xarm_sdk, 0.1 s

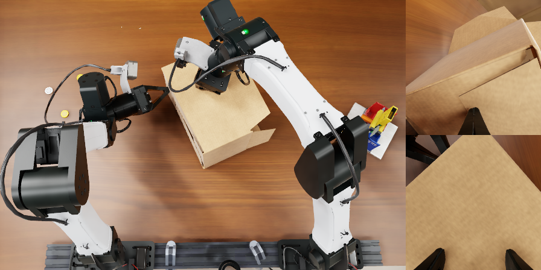R 405 29 160, 15 37 -92, 95 -30 3, 49. L 401 129 93, 47 -84 -26, -30 -43 85, 0. Camera 29 37 896, 30 -1 -95, -1 -100 0
right.set_servo_cartesian([405.0, 28.9, 160.4, 178.0, -23.4, 73.2])
right.set_gripper_position(446)
left.set_servo_cartesian([401.0, 128.8, 93.3, 107.2, -26.9, 21.2])
left.set_gripper_position(0)

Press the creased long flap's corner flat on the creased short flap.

right.set_servo_cartesian([399.7, 31.3, 147.8, 179.8, -22.0, 73.5])
right.set_gripper_position(451)
left.set_servo_cartesian([407.0, 125.6, 94.1, 107.4, -27.8, 20.6])
